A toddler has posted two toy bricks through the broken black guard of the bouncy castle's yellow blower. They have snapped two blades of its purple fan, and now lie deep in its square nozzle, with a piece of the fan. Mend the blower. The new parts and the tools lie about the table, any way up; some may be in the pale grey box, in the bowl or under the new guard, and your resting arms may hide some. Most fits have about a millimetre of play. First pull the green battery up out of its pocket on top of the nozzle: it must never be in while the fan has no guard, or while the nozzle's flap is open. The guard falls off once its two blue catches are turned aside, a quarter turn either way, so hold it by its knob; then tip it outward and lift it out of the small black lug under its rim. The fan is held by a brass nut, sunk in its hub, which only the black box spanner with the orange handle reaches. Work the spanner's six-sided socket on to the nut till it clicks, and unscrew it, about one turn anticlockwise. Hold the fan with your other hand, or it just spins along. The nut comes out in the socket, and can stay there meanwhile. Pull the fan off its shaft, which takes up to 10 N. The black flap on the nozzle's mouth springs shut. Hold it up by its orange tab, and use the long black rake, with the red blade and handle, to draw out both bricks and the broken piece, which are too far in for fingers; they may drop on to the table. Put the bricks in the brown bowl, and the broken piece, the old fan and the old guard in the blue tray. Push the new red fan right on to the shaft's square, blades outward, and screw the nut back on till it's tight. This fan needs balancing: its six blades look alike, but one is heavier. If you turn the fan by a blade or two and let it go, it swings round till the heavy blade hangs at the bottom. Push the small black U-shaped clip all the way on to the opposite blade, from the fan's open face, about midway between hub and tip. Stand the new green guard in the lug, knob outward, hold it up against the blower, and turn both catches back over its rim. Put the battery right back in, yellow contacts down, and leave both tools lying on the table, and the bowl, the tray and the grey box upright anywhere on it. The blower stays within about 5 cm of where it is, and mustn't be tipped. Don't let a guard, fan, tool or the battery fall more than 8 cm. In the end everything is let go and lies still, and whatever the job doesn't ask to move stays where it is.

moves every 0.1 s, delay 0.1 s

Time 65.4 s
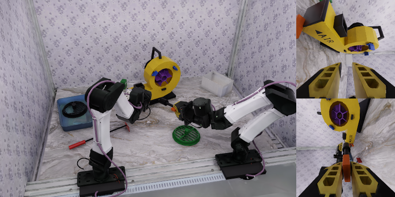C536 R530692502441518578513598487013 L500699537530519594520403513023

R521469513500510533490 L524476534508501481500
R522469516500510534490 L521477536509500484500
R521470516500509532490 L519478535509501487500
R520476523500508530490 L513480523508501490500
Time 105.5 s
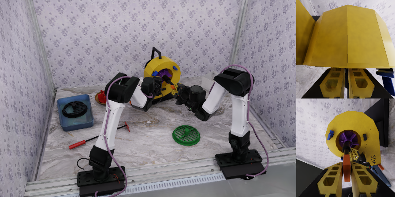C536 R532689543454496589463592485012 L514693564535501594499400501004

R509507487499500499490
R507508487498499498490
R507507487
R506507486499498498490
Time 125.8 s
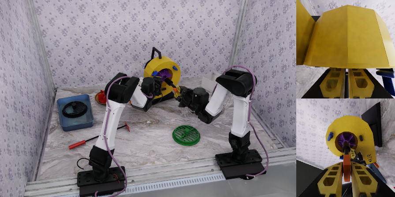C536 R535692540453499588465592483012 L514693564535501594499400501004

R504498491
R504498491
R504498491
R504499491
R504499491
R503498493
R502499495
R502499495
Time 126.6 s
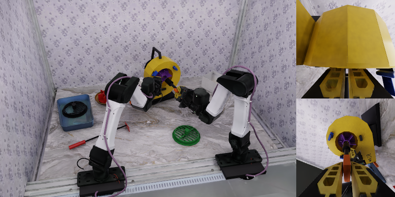C536 R535692539453499588465592483012 L514693564535501594499400501004

R502499495
R502499495
R502499495
R502499495
R502499495
R501500496
R500501497
R500502498
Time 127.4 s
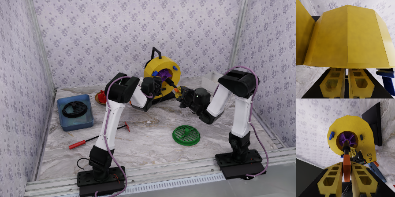C536 R535691538453498588465592483012 L514693564535501594499400501004

R501502499
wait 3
R499501501
R497501503
R495501505
R493501506500499499490
R493500506
R493500506
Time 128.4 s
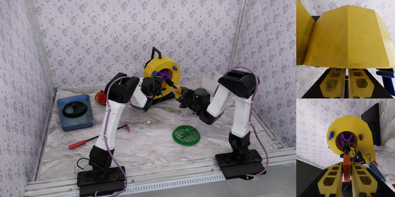C536 R535692538453499588466592482012 L514693564535501594499400501004

R493499506
R494498506
R494498506
R494498506
R494498506
R494498506
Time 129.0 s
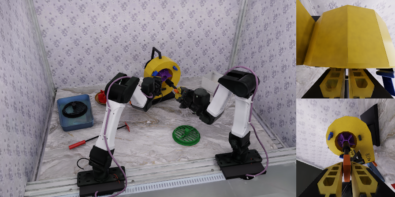C536 R535692538453500588466592482012 L514693564535501594499400501004

R494499505
R495502504
R496502504
R496502504
R495502503
R495502503
R496502504
R496502504
R496502504
R495502503
R496502503
R495502503
R496502504
R496502504
R496502504
R495502503
R495502503
R494502506
R493502509
R492503511501500500490
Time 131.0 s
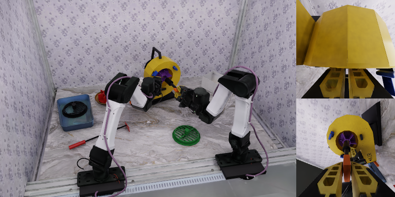C536 R534691539453498588465592483012 L514693564535500594499400501004

R491505511
R492505508
R494499505
R496497504
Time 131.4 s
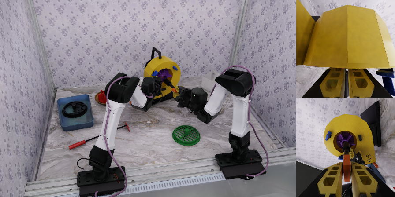C536 R533693541453500588466592482012 L514693564535500594499400501004

R496497504
R496497504
R496497504
R496497504
R496497504
R497498503
R498498501
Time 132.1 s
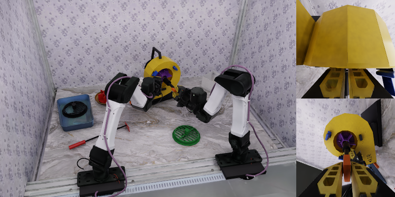C536 R532693541453500588466592482012 L514693564535500594499400501004

R499497501
R499496500
R499496500
R499496500
R499496500
R499496500
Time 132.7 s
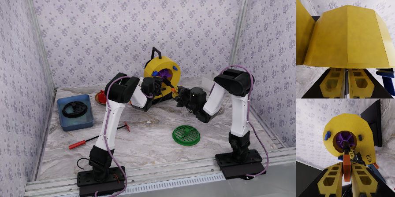C536 R532693541453500588466592482012 L514693564535500594499400501004

R499496500
R499497500
R499498500
R499498500
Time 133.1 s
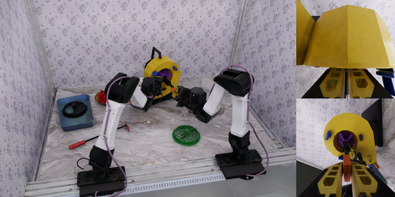C536 R532692541452499588465592483012 L514693564535500594499400501004

R499498500
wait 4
R500498501
R501498502
R501499502
R502499502
R502500501
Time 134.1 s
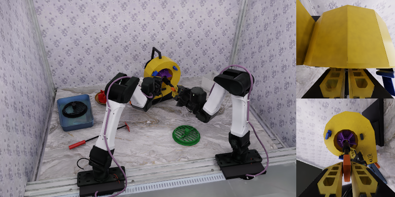C536 R532692542452498588465592483012 L514693564535500594499400501004

R502500501
R502500501
R502500501
R502500501
R502500501
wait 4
R500500501500501500490
R500500503
R500500503
R500500502
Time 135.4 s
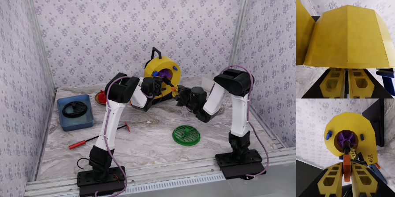C536 R532692542452498588465592483012 L514693564535500594499400501004

R501501501
R501502501
R500502501
R501502501
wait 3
R500501501
R500501502
R500501502
R500501502
hold
hold
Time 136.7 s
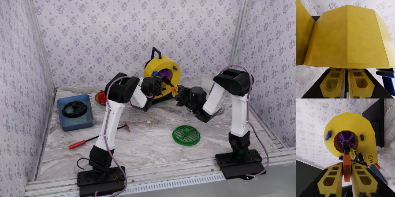C536 R532692543452498588465592483012 L514693564535500594499400501004

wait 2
R500499502
R499499503
R499500504
R498501504
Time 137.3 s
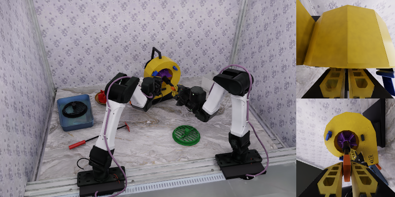C536 R531692543453497588465592484012 L514693564535500594499400501004

R498502505
R497502506
R500500500
R500500500500500500490
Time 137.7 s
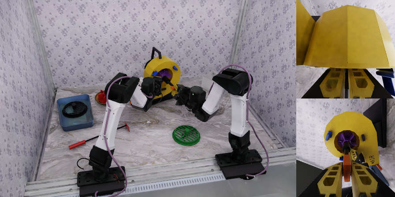C536 R531692544453497588465592484012 L514693564535500594499400501004

R501500499
hold
R502500498
R502500497
R503500496
R503500496
R502501498
R501502499499500499490
R501503500
R501504501
R501504501
R501505501
R501505501
R501505502
R501506502
R500506502
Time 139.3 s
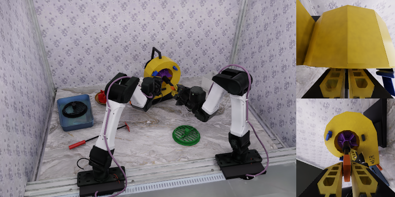C536 R531692544453497588464592484013 L514693564535500594499400501004

R500506502
R500506502
R501506502
R501506502
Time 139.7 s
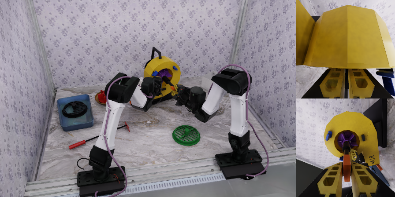C536 R531692544453496588464592484013 L514693564535500594499400501004

R500506502
R500506502
R501506502
R500506502
R500506502
R501505502
R501506502
R500506502
R502506498
R504506494
R507505491
R508504488
R509503486
R509499485
R508494484499499499490
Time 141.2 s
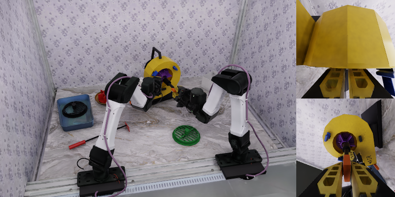C536 R533694542453499588465592483013 L514693564535500594499400501004

R508494484
R508496485
R506504487497499498490
R505510490496500497490
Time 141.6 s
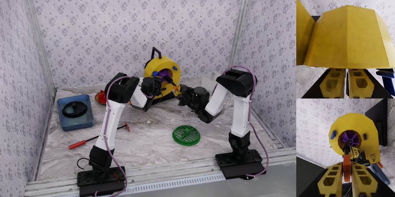C536 R535689540453495588463592486013 L514693564535500594499400501004

R504511492496500496490
R503510492496500497490
R503510492496500497490
R503510492496500497490
R503510492496499497490
R503510492496499497490
R503510492496499497490
R503510491496500497490
R503510491496500497490
R503510492496500497490
R503510492496499497490
R503510492496499497490
R503510492496499497490
R503510492496500497490
R503510491496500497490
R503510492496500497490
R503510492496499497490
R503510492496499497490
R503510492496500497490
R503510492496500497490
R503510492496500497490
R503510492496499497490
R503510492496499497490
R503510492496500497490
R503510492496500497490
R503510492496500497490
R503510492496499497490
R503510492496499497490
R503510492496500497490
R503510491496500497490
R503510492496500497490
R503510492496499497490
R503510492496499497490
R503510492496499497490
R503510492496500497490
R503510491496500497490
R503510492496500497490
R503510492496500497490
R503510492496499497490
R503510492496499497490
R503510492496499497490
R503510491496500497490
R503510491496500497490
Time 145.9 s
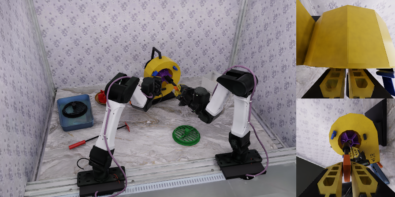C536 R535690540453496588463592485013 L514693564535501594499400501004

R502508493497500497490
R501506494498499498490
R501505495
R501505495
R500505497
R498505498
R496506500
R494506501
R494506501
R494506501
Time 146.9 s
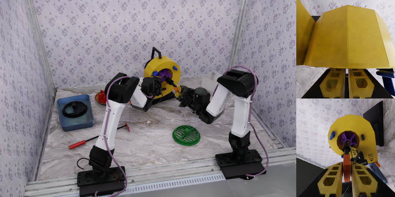C536 R535691539453497588464592484012 L514693564535501594499400501004

R495505501
R495505501
R495505500
R495505501
R495505500
R495505500
R495505500
R495505501
R495505500
R495505500
R495505500
R495505500
R495505500
R496505501
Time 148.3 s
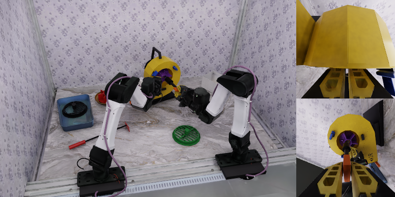C536 R535691539452497588464592484012 L514693564535501594499400501004

R498506501
R499504501
R500503500
R500502500
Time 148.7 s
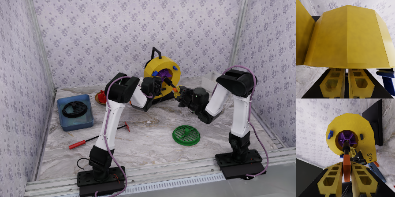C536 R534692539452498588465592483012 L514693564535501594499400501004

hold
hold
hold
hold
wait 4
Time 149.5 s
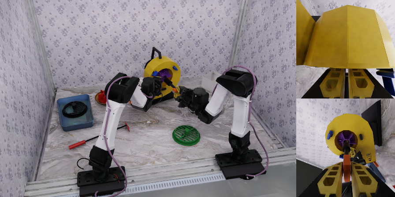C536 R534692540452499588466592483012 L514693564535501594499400501004

hold
R498500503
R497500505
R496501507
R497502508500501500490
R499502506
R500501504
